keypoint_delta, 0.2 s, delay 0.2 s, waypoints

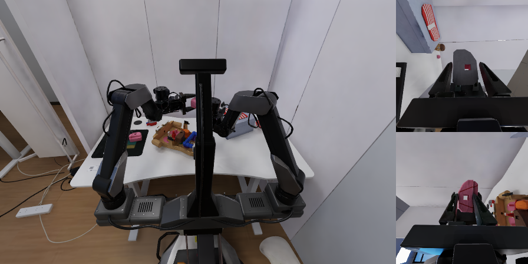R 12 396 766, -23 0 97, 0 100 0, 33. L -11 400 789, 93 0 37, 0 -100 0, 58. Camera 673, 0 61 80, 100 0 0

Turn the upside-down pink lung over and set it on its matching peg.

R499500500502512500502488500 L471498488501497503499506502
